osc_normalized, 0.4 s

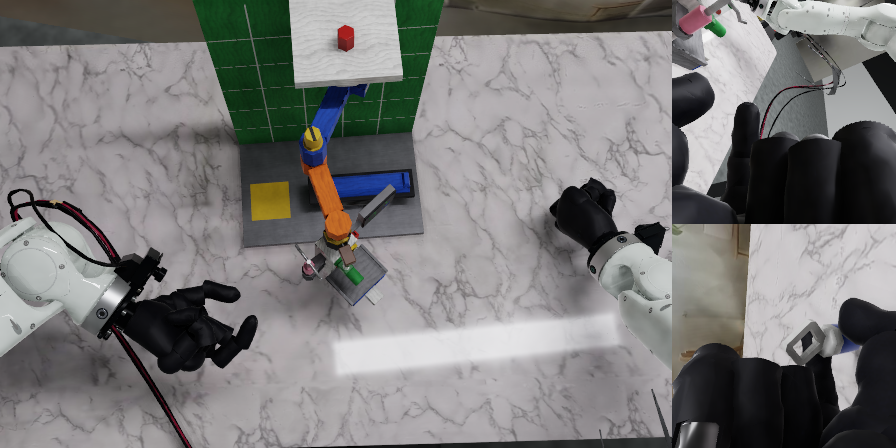R 517 -436 58, 41 -50 -76, -78 -62 -1, 15, tips -9 -144 194, -1 -158 184, -30 -137 94, -13 -136 82, 2 -128 80. L 325 91 241, 54 -77 -34, -82 -57 -1, 24, tips -31 151 185, -21 172 180, -29 139 86, -18 136 76, 1 130 70. Camera 165 -24 1124, 29 0 -96, -2 -100 0

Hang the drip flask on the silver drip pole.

[-0.005, 0.014, 0.052, 0.000, 0.000, 0.000, 1.00, 0.000, 0.000, 0.000, 0.000, 0.000, 0.000, 0.000, 0.000, 0.000, 0.000, 0.000, 0.000, 0.000, 0.000, 0.000, 0.002, 0.001, 0.001, 0.000, 0.000, 0.000, 0.41, 0.000, 0.000, 0.000, 0.000, 0.000, 0.000, 0.000, 0.000, 0.000, 0.000, 0.000, 0.000, 0.000, 0.000, 0.000]
